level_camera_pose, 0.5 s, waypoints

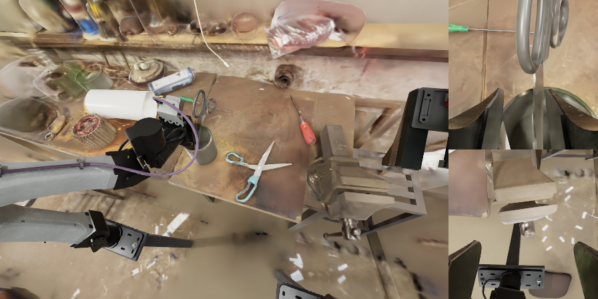R 270 289 117, 12 88 46, 96 1 -26, 87. L -170 448 359, 35 23 91, 93 4 -37, 39. Camera 590, -12 86 49, 99 14 0
R567572279512588546596501474087 L458612340535523591593504463039

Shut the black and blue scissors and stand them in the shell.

L462608324538530588591507458039
